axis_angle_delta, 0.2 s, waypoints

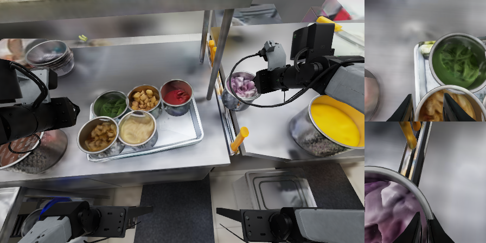R 425 -239 155, 61 20 -76, 30 -95 -1, 9. L 267 314 208, 64 13 -76, 21 -98 0, 32. Camera 56 0 551, 47 2 -88, 2 -100 -1

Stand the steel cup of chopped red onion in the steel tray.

right position: -3.9 5.8 2.7; rotation: 0.14 -0.98 -0.16 3.7; gripper: 0.0
left position: 0.0 0.0 0.0; gripper: 3.2
